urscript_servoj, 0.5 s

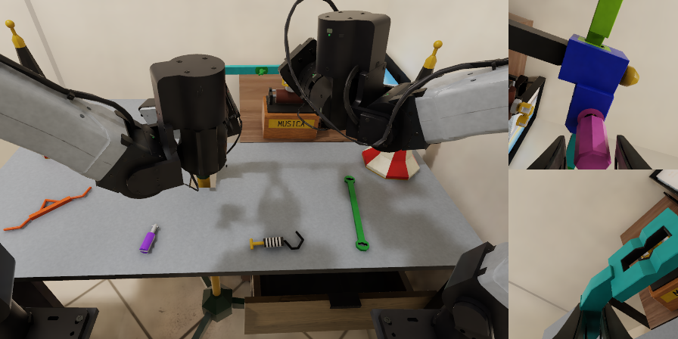R joints 46 73 40 25 37 52, 342 -100 259, 98 15 -12, 2 -68 -73, 12. L joints -65 89 42 46 -67 -112, 296 45 243, 100 3 -1, 0 35 94, 33. Camera -166 -14 465, 75 -2 -66, -1 -100 3
servoj([0.8083, 1.2821, 0.6947, 0.4424, 0.6513, 0.9098]) # right
rq_move(224) # right
servoj([-1.1336, 1.5494, 0.7251, 0.8069, -1.1628, -1.9481]) # left
rq_move(170) # left

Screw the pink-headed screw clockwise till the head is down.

rq_move(255) # right
servoj([-1.1295, 1.5513, 0.7252, 0.8056, -1.1595, -1.9448]) # left
rq_move(184) # left
